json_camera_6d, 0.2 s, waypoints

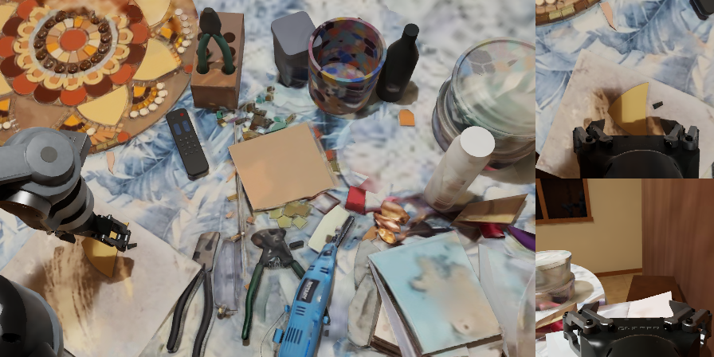R 467 215 818, 58 -60 55, 80 56 -22, 102. L -279 109 994, 0 40 91, 98 17 -7, 84. Camera 993, 0 -40 -92
{"right": {"position": [0.467, 0.215, 0.818], "rotation": [0.176, -0.563, -0.807, 0.796, 0.564, -0.220], "gripper": 0.102}, "left": {"position": [-0.279, 0.109, 0.994], "rotation": [0.179, -0.900, 0.398, 0.984, 0.165, -0.069], "gripper": 0.084}}

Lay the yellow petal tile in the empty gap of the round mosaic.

{"right": {"position": [0.467, 0.215, 0.818], "rotation": [0.176, -0.563, -0.807, 0.796, 0.564, -0.220], "gripper": 0.102}, "left": {"position": [-0.281, 0.106, 0.997], "rotation": [0.187, -0.899, 0.397, 0.982, 0.172, -0.072], "gripper": 0.082}}
